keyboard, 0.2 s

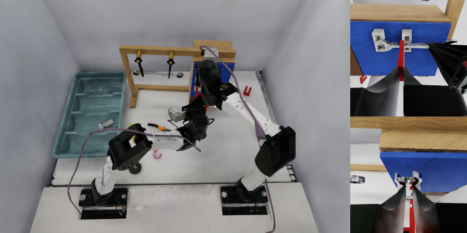R 128 645 620, 0 36 93, 100 0 1, 12. L 115 715 546, -14 1 99, -2 -100 1, 8. Camera 942, 1 85 53, 100 -1 0

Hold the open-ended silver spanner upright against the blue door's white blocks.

R> x12 L> d1 w4 x8
